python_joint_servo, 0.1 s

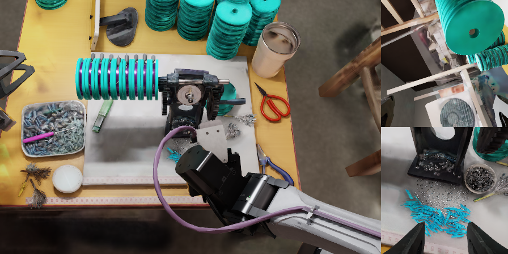R joints 55 74 34 -20 27 35, 227 -118 86, 63 12 -77, 22 -98 3, 37. L joints 11 92 36 55 78 111, 350 212 225, 39 -92 -1, 29 13 -95, 89. Camera -4 -5 838, 37 -11 -92, -3 -99 11
right.servo_j([0.963, 1.290, 0.597, -0.344, 0.467, 0.602])
right.gripper.move(0.037)
left.servo_j([0.196, 1.614, 0.625, 0.957, 1.369, 1.929])
left.gripper.move(0.089)

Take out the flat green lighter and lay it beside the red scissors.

right.servo_j([1.069, 1.441, 0.711, -0.329, 0.624, 0.780])
right.gripper.move(0.036)
left.gripper.move(0.090)
